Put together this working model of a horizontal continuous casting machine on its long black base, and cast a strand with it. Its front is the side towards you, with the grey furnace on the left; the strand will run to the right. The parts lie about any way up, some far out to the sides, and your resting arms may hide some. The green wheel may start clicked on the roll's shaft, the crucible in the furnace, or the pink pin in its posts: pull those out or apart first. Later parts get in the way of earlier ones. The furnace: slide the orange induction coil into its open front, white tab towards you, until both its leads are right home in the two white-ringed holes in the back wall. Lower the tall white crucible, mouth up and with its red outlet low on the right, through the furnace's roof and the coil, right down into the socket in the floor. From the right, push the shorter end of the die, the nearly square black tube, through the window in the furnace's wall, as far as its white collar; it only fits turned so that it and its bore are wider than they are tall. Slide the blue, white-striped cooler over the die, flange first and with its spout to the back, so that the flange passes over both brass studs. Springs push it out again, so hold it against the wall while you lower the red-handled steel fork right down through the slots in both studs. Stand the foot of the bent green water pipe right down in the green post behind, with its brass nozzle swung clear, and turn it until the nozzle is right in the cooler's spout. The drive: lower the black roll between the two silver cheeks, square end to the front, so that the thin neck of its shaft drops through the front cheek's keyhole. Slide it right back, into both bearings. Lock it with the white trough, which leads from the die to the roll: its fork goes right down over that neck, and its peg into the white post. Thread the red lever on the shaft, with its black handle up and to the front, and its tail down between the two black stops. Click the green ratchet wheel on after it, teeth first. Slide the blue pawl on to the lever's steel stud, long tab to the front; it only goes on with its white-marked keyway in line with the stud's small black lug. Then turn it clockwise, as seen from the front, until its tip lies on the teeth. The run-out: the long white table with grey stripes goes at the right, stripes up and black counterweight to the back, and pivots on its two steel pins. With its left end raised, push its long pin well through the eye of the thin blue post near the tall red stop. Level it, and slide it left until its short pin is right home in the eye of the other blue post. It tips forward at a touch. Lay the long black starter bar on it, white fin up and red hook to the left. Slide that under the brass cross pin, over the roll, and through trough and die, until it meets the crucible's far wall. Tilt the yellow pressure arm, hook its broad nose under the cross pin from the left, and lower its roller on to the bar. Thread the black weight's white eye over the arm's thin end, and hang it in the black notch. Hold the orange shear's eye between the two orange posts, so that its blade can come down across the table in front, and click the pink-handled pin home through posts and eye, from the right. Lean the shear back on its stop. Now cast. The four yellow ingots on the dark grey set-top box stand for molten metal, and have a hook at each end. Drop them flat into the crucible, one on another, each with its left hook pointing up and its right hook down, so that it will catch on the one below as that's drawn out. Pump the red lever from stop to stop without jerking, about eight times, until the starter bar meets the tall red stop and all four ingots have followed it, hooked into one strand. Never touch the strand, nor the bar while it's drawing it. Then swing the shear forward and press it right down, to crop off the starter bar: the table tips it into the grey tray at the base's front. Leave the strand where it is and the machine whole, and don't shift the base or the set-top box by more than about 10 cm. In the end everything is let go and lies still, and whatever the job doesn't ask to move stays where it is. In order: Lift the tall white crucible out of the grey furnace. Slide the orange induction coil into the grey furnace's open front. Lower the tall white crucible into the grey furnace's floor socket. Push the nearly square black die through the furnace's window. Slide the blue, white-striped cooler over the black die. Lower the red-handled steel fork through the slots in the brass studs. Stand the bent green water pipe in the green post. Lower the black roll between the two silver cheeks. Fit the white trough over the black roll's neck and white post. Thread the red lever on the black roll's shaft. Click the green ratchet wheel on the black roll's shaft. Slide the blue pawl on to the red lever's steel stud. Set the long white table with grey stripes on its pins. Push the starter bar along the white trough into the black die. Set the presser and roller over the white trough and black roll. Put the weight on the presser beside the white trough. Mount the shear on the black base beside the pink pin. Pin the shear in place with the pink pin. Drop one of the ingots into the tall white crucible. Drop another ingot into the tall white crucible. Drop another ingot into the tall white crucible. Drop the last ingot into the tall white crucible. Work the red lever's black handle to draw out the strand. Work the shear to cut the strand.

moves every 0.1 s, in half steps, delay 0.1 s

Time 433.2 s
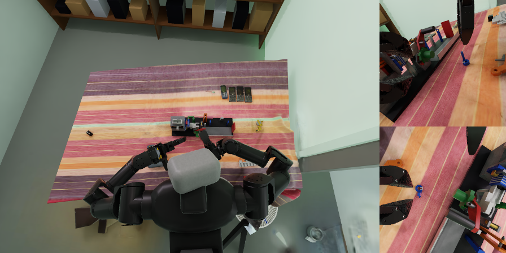C572 R517805305487597522589501546023e602733268 L485798324567557549434575502036e387736232

R504468499e515478513
R504476502e512478516
R504488502
R503496500
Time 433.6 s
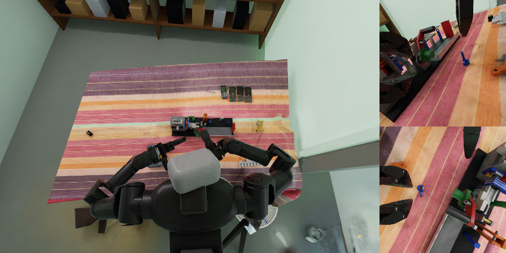C572 R518800305486596523589502546023e604730269 L485798324567557549434575502036e387736232

hold
hold
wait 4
R512500503 L498500497496498498488
R524500502 L495500494492496496488
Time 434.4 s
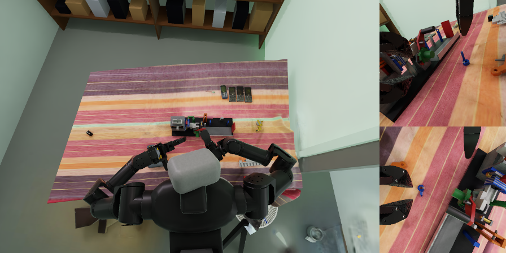C572 R519800305487596523589501546023e605729269 L485798324567557548435576501035e387735232

R531500504 L492500493489496496490
R530500500 L492498493490496493500
R530500500 L492500493491494494500
R527502499 L492502493489494496500
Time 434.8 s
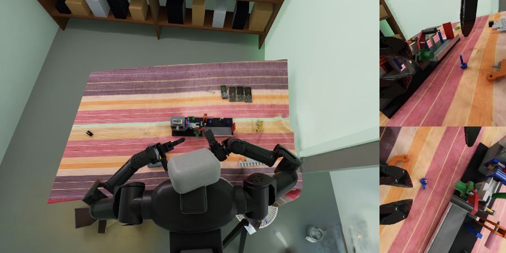C572 R524800306487596523589501546023e609726267 L484798322568557546438578494025e387735231

R528502501 L494500495491496494500
R528500501e522474493 L493498498492496496500
R531500501 L494502495490496497500
R530500503 L494500495492496496500
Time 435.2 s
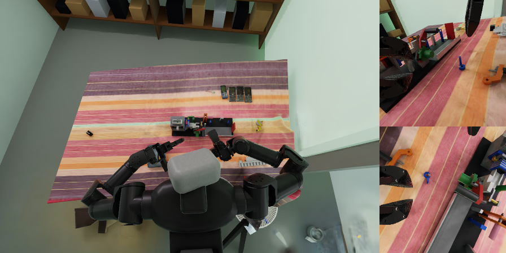C572 R530800306487596523589501546023e614721265 L483798321568558544441580486025e386734231

R530500503 L494500495492496496500
R530500500 L494500495491496494500
R530500500 L492500496491494494500
R519502498 L493502498494496499500
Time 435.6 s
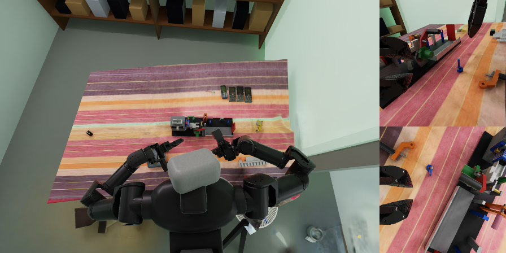C572 R536800306487596523589501546023e618716263 L482798320569558543445581480025e385733230

R520502500 L495502496494498499500
R524500499 L496498495494496495500
R531500501 L494500495492496496500
R530500500 L492502496491496494500
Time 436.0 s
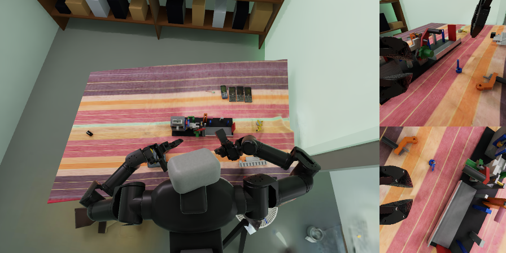C572 R541800306487596523589501546023e620713261 L481798318569559541447581474025e385733229

R530502500 L493500498491496494500
R530502500 L492502496490496497500
R530502500 L492502493490496497500
R519500498 L495500496496496498500
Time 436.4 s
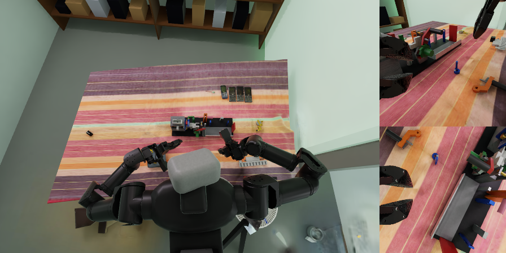C572 R547800307487596523589501546023e623708259 L480798317570559539450580467025e384732229

R507500500 L488500491487492492500
L485498484473488485500
L478502481469486486500
L478504481469486486500
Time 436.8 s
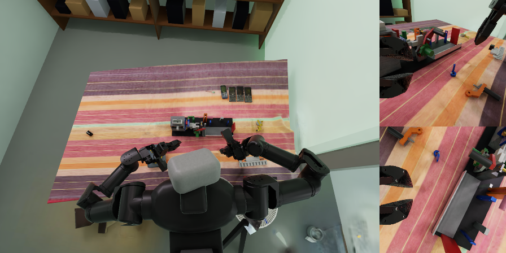C572 R548800307487596523589501546023e624706258 L478797315573559536459579454025e383731228

L478504481469486486500
L477504480469484486500
L479502479469484486500
L479504479469486486500
